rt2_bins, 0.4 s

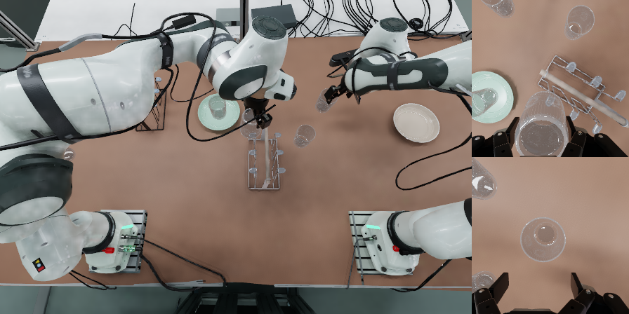R 512 -379 134, 1 1 -100, 29 -96 -1, 88. L 357 -16 268, 0 2 -100, -86 -51 -1, 69. Camera -10 29 936, 32 2 -95, 0 -100 -2

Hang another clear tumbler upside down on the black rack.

0 128 128 128 129 128 129 0 128 128 128 128 128 128 171
